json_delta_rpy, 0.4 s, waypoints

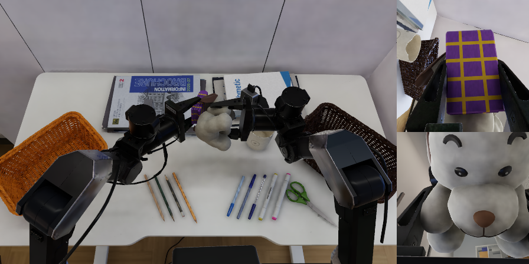R 388 -42 237, 1 100 0, -26 0 -96, 87. L 432 3 221, 64 -75 -16, 28 4 96, 50. Camera -1 19 873, 49 -2 -87, -2 -100 2

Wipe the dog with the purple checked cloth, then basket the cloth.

{"right": {"position": {"x": 0.6, "y": 0.4, "z": 1.3}, "rotation": {"roll": -0.1, "pitch": -0.4, "yaw": -0.2}, "grip": 0.63}, "left": {"position": {"x": -36.9, "y": 3.0, "z": 10.7}, "rotation": {"roll": 1.5, "pitch": -0.4, "yaw": 3.1}, "grip": 0.29}}
